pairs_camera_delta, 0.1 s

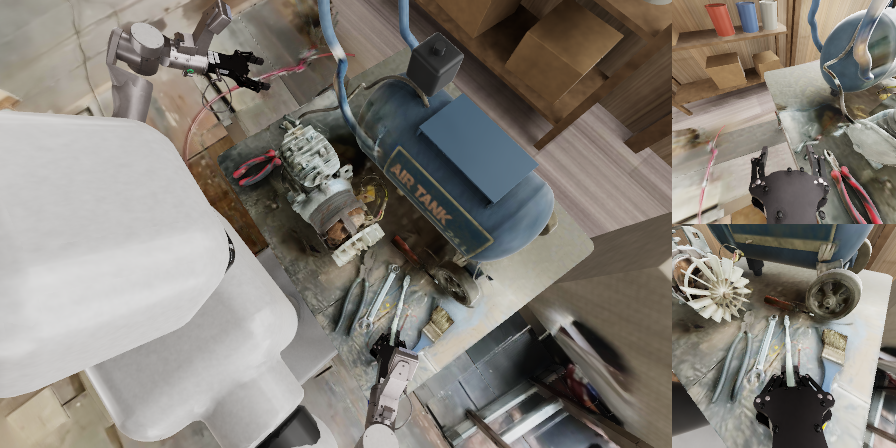R 136 262 832, 24 -59 77, 94 33 -4, 13. L -185 -375 871, 80 -5 60, 27 92 -28, 70. Camera 896, 0 -27 -96

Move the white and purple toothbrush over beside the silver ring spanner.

R: position x=+3 y=+0 z=+6 rotation rx=-0.2 ry=+0.1 rz=+1.1 grip=-13
